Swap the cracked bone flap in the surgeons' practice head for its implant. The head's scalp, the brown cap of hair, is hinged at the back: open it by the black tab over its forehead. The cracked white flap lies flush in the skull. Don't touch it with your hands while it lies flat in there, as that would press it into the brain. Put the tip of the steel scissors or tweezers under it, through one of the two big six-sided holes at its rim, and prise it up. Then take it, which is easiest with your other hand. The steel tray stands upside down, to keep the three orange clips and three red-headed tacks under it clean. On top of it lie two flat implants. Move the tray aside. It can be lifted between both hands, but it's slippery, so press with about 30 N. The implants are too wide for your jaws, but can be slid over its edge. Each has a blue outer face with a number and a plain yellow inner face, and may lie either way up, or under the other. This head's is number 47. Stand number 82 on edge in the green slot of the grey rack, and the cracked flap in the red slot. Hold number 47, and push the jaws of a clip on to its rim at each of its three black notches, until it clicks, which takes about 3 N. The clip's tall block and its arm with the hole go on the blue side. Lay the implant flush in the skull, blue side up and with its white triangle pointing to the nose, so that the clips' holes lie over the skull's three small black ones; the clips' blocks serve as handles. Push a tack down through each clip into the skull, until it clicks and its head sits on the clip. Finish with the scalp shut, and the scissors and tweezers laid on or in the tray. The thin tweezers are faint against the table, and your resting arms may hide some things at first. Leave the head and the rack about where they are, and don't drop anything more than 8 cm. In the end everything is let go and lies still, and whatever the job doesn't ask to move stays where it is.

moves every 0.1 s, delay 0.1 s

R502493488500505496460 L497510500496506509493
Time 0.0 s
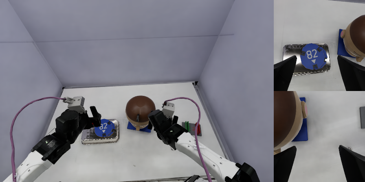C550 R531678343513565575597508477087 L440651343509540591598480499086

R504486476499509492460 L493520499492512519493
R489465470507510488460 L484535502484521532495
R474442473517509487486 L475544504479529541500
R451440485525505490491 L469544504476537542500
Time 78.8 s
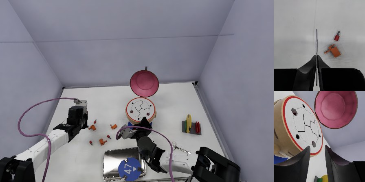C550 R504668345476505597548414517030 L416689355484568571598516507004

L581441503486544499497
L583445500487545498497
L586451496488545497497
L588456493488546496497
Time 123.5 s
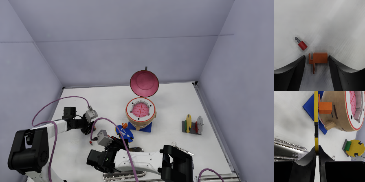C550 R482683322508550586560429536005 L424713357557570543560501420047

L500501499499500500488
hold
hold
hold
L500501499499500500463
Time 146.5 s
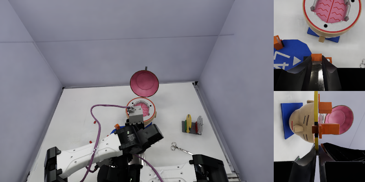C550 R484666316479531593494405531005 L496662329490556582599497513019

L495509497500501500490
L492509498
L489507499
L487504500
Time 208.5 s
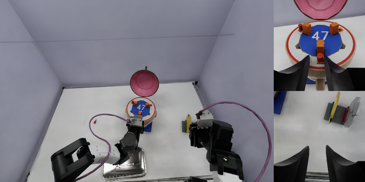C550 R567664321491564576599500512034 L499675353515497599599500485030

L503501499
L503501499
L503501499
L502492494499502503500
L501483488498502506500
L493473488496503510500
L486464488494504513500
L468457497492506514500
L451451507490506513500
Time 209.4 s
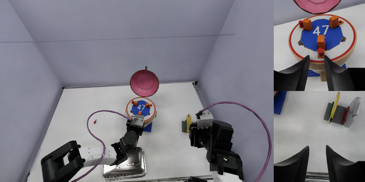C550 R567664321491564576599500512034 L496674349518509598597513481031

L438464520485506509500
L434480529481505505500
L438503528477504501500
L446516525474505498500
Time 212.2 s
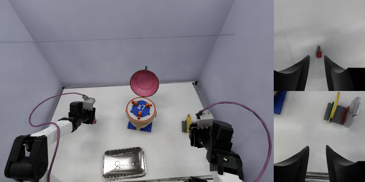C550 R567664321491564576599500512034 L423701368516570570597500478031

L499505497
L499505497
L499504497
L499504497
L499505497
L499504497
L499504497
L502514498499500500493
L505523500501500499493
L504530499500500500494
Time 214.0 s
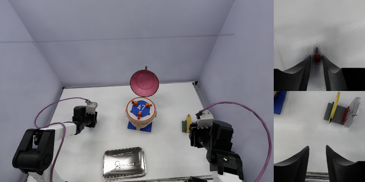C550 R567664321491564576599500512034 L423713367516571569597500477024

L501507496
L501507496
L501506497
L501504499
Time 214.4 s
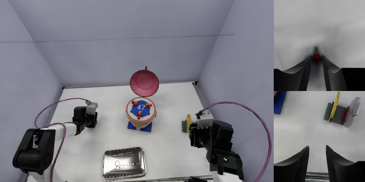C550 R567664321491564576599500512034 L423714367516571569597500477024

L501503499
L500503498
L500503497
L500503497
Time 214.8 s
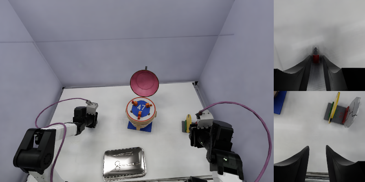C550 R567664321491564576599500512034 L424714367517570569597500477024

L500503497
L500503497
L500503497
L500502497
L500502497
L500502497499500500484
L500502497499500500484
L499502498499500500489
L497502498
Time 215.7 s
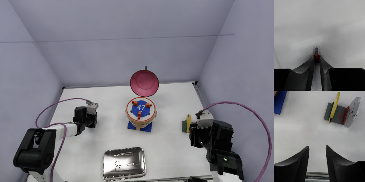C550 R567664321491564576599500512034 L425714367517570569597499476011

L497502498
L498502498
L498502498499500500489
L499502498499500500489
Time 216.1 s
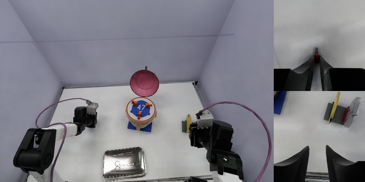C550 R567664321491564576599500512034 L425714367517570569597499476011

L499502498499500500489
L499502498
L499502498
L503493491496503501490
L506484484493506502490
L528473472492521504490
L550462466493536505490
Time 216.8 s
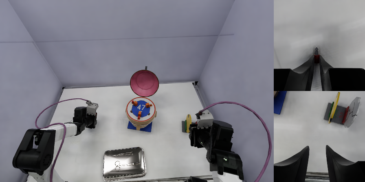C550 R567664321491564576599500512034 L424714366517572568597499476011

L574458464497552504490
L586453468502563501490
L583459473506567497490
L578468474508569493490
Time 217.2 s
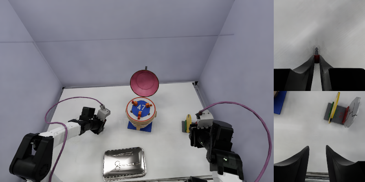C550 R567664321491564576599500512034 L443710350538582542577498436011

L576477474509568488490
L577487472509567485490
L578490471508555484490
L579487473508544484490
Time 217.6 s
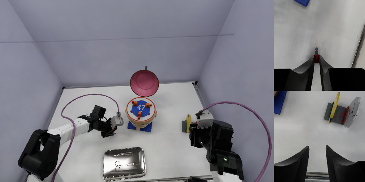C550 R567664321491564576599500512034 L460709341558580516532495405011

L565485482508529485490
L553486492508519487490
L536490503508511488490
L528494510508507489490
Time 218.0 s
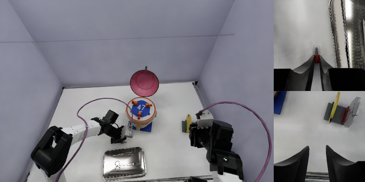C550 R567664321491564576599500512034 L477713329564576492495493400011

L522498511507505490490
L518502508505504491490
L515501506504504492490
L513501505504503494490
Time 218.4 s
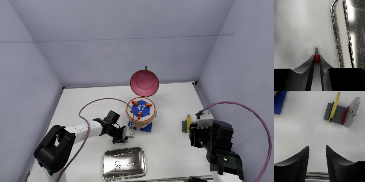C550 R567664321491564576599500512034 L480714331568573492493496400011

L510501504504503496490
L508501504503502497490
L507501504503502498490
L507501504503502498490
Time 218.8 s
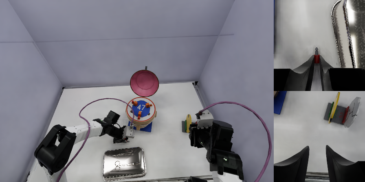C550 R567664321491564576599500512034 L481714331569572493492497400011

L506501503503502498490
L505501502
L503501501
hold
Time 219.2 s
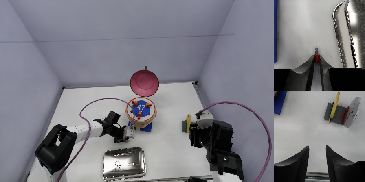C550 R567664321491564576599500512034 L483714332571570493491500400011

hold
hold
hold
L499501500500500501525
L499501500500500501525
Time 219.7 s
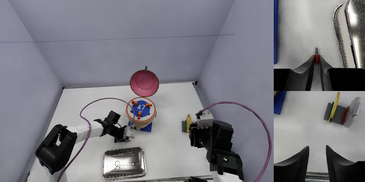C550 R567664321491564576599500512034 L483714332571570493491500400011

L499501499500500501523
L497501497
L497502496497500502500
L497502496497500502500
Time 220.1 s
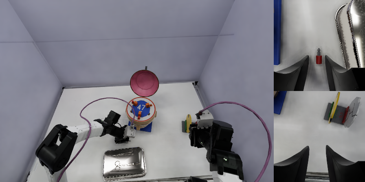C550 R567664321491564576599500512034 L484714333572570495490502400034

L497501496
L498501497
L498501497
R488498506494490498494 L493494495497500503500
R475496513487481495494 L489487493496500503500
R457492524482470492500 L481474493495499504500
R446492531479464490500 L474460495495497504500
R437499529479461487500 L461444502498484505500
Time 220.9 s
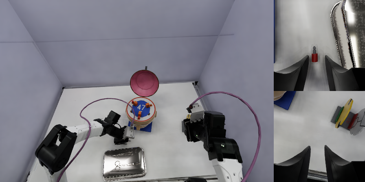C550 R558661327479572566595498532028 L481714330569572490489497401034

R432503524480461485500 L452428513502472504500
R425509515482460484500 L444419513507460502500
R422513509484460483500 L435424503506453501500
R421521499485462482500 L427439491503446501500
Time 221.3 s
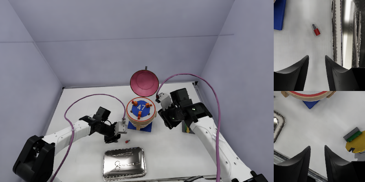C550 R533662338467586539573497568028 L467698330564577505512497401035

R422526491486463481500 L424448488502441500500
R424530482488464482500 L421453489503435497500
R426531478490465482500 L419454490505431495500
R434538478493470485500 L419455489507432493500
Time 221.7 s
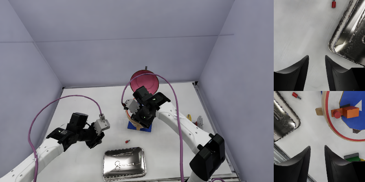C550 R504671337470594515540498592028 L444684324549578539561502421035

R441543481496475488500 L421455488508435491500
R459548488497483491500 L424458485509446491500
R470549498499489495500 L428461483510457491500
R480548508501494498500 L439466486510468493500
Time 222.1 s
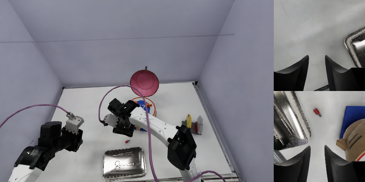C550 R484685330479598503515500599028 L420673318520573566595502469035

R487551511501497499500 L452466490512477495500
R497549507499498497500 L477469498511489496500
R502547502497499495500 L493470504512497498500
R504532499497499495500 L502471507512502499500
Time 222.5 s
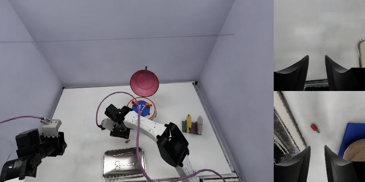C550 R479698333479598504512499599028 L404671312502572570600499498035

R505518498498499497500 L503472508512502500500
R506509497498499497500 L502472509512502500500
R507506496498499497500 L501472509512502501500
R508506495498499497500 L501475509511501501500
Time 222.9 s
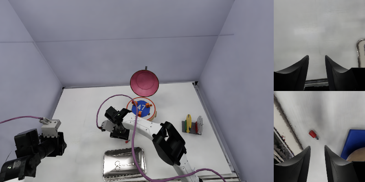C550 R478703333480598504512499599028 L405670312504571570600498497035

R508506495498499497500 L500482507509501501500
R508506495498499497500 L499490506506500501500
R506503496498499497500 L499495505
R504501498 L498499504
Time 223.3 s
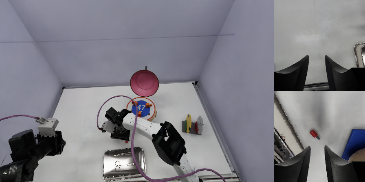C550 R480705333481598503511500599028 L405664313504564577600500495035

R503500498 L498500502
R502500499 L498501501
hold
hold
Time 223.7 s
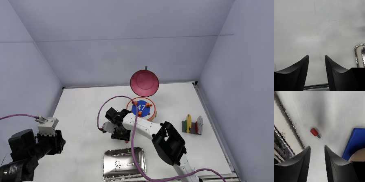C550 R480705332482598502511500599028 L405663314504563577600500495035

hold
R498499502
R498497502
R497497503
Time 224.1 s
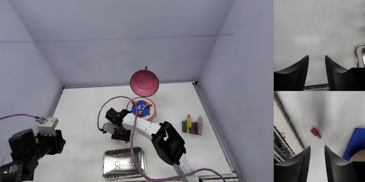C550 R481705332483599501511501599028 L405664314504564577600500495035

R498497502
R498498502
hold
hold
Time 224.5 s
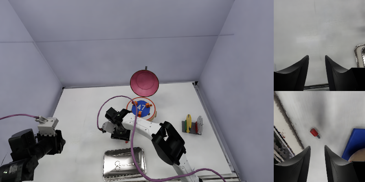C550 R480705332482598502511500599028 L405664314504564577600500495035

hold
R501503497501490497500
R501506495501480493500
R499510493502472490500
R497513491501468488500
R494515488501466488500
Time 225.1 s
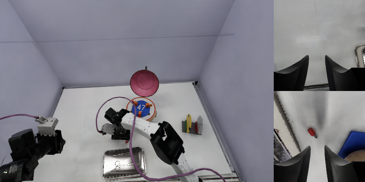C550 R480706333487599501496498600028 L405664314504564577600500495035

R493515487501466488500
R494516490502475491500
R494518493501483494500
R498519494500490496500
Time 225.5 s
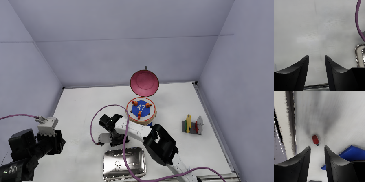C550 R478711330496600500469498595028 L405664314503564577600500495035

R500521495499494497500
R500517495500496498500
R501513494
R502510493
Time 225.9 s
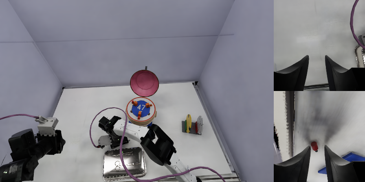C550 R477714331498600501464499593028 L405664314503564577600500495035

R502509492
R502508492
R502507492
R501504495
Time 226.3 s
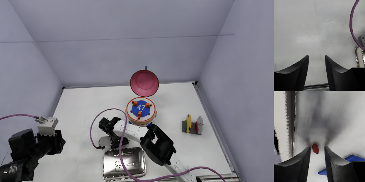C550 R478716330499600501463499593028 L405664314503564577600500495035

R501502498
hold
hold
hold
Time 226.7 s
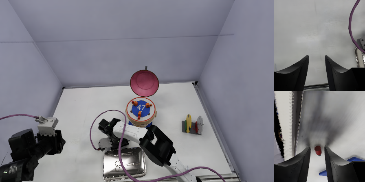C550 R478716329499600500462500592028 L405664314503564577600500495035

hold
R501501500500501500481
R501500500500501500481
R501500500500501500486
hold
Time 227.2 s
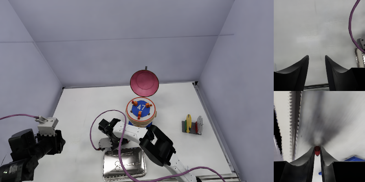C550 R478716329500600501462499592011 L405664314503564577600500495035

hold
hold
R501500500499501500489
R501500500499500500489
R501500500499500500490
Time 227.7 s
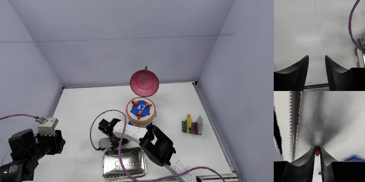C550 R478716329500600501462499592011 L405664314503564577600500495035

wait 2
R503486496499501499490
R506473494498502498490
R506455495499511503490
R502439500501520509490
R500424503504532519490
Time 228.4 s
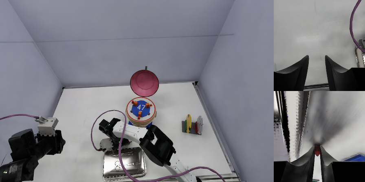C550 R481715327504600498465504593011 L405664314503564577600500495035

R501411505507540525490
R505409507509545530490
R508417506509545531490
R508428512511542534490
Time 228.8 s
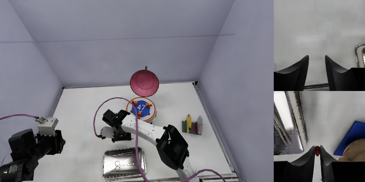C550 R484694327486599504498495600011 L405664314503564577600500495035

R505435520515540535490
R506436529521537537490
R505432537526535539490
R508428542531533540490
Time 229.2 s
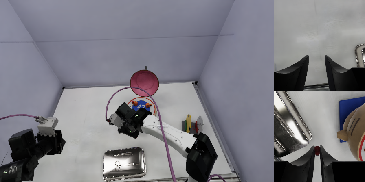C550 R491680329466591522535490593011 L405664314503564577600500495035

R512424546534532540490
R517422546536531540490
R521419544538530540490
R521414540538526543490
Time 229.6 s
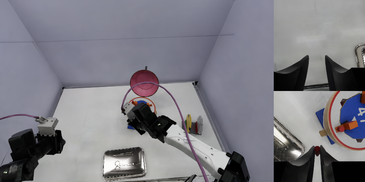C550 R498667336452569553563485576011 L405664314503564577600500495035

R520409538538522546490
R512410539535510547490
R505414539534499546490
R496432543528485538490
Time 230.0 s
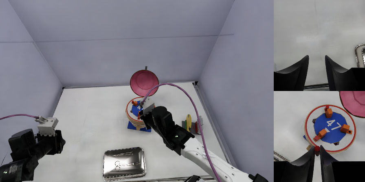C550 R505654346447535577581493559011 L405664314503564577600500495035

R488449543524473529490
R487468542520464520490
R490484538517460513490
R502489529518458509490
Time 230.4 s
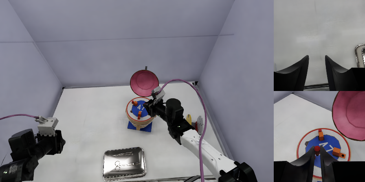C550 R508653362431514571572506569011 L405664314503564577600500495035

R513486524520457508490
R521487519521466507490
R525494517519475504490
R515497507515484503490
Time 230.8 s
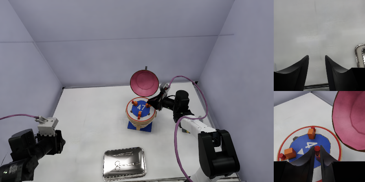C550 R515663373412506547548510587011 L405664314503564577600500495035

R508500504511490501490
R502494503510494501490
R499486502510496501490
R500482503509498500490
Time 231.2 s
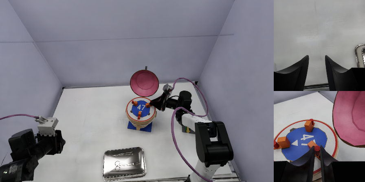C550 R518668374408503539539508592011 L405664314503564577600500495035

R501483503508499500490
R501484503507500500490
R501484504507500500490
R501484504507500500490
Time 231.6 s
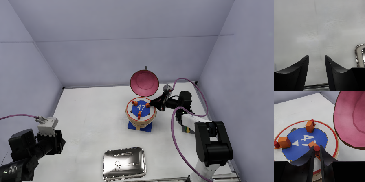C550 R517667374407502538538506592011 L405664314503564577600500495035

R502485504506500500490
R501487503505500500490
R501489502504500500490
R501493501
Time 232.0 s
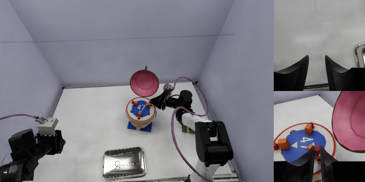C550 R517665375407501538538503593011 L405664314503564577600500495035

R500496500
R500496500
R500497499
R500498499
